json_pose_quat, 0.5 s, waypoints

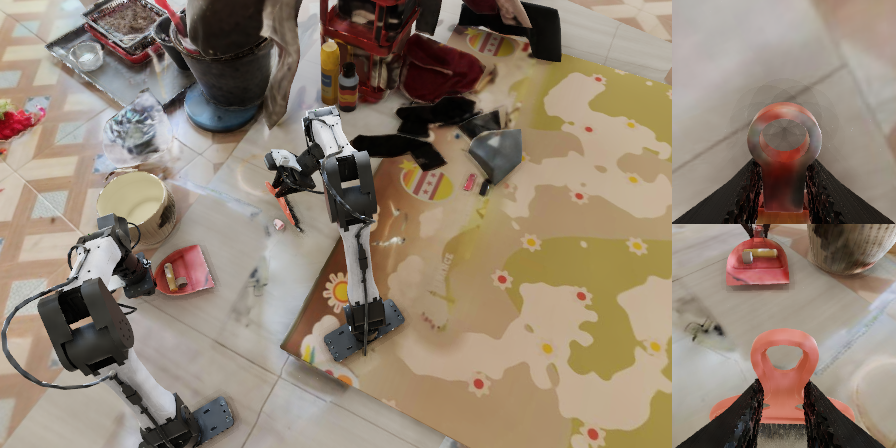R 397 -203 140, 7 81 -59, 99 -11 -3, 29. L 368 197 27, -1 4 -100, 100 -4 -1, 31. Camera -185 -43 1027, 42 -24 -88, -50 -87 0
{"right": {"position": [0.397, -0.203, 0.140], "rotation": [0.314, -0.669, -0.588, -0.329], "gripper": 0.029}, "left": {"position": [0.368, 0.197, 0.027], "rotation": [0.020, -0.720, -0.693, -0.011], "gripper": 0.031}}

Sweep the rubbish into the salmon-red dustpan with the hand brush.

{"right": {"position": [0.397, -0.135, 0.141], "rotation": [0.328, -0.636, -0.613, -0.334], "gripper": 0.000}, "left": {"position": [0.367, 0.197, 0.027], "rotation": [0.051, -0.712, -0.700, -0.040], "gripper": 0.000}}
